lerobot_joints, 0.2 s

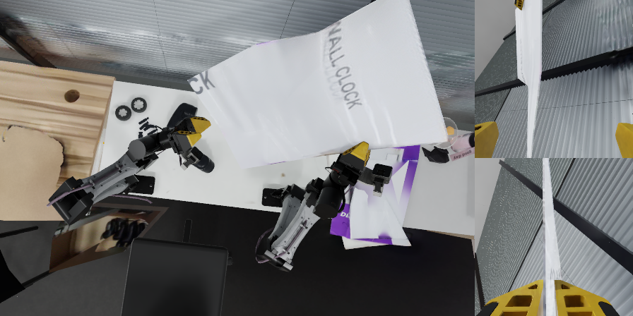R joints -27 36 51 44 -10 85, 144 -350 604, 52 -7 85, 73 -47 -49, 5. L joints -45 59 25 64 26 104, 176 37 372, 25 -86 45, 57 -24 -79, 84. Camera 6 -6 1390, 10 -7 -99, 10 -99 8
{"right_j1.pos": -27.2, "right_j2.pos": 36.1, "right_j3.pos": 51.4, "right_j4.pos": 43.9, "right_j5.pos": -10.2, "right_j6.pos": 84.6, "right_grip.pos": 5, "left_j1.pos": -44.7, "left_j2.pos": 59.5, "left_j3.pos": 25.3, "left_j4.pos": 64.2, "left_j5.pos": 25.6, "left_j6.pos": 104.0, "left_grip.pos": 89}

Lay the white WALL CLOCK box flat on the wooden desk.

{"right_j1.pos": -27.2, "right_j2.pos": 36.1, "right_j3.pos": 51.4, "right_j4.pos": 43.9, "right_j5.pos": -10.2, "right_j6.pos": 84.6, "right_grip.pos": 0, "left_j1.pos": -43.2, "left_j2.pos": 60.2, "left_j3.pos": 24.5, "left_j4.pos": 67.8, "left_j5.pos": 27.1, "left_j6.pos": 104.4, "left_grip.pos": 89}
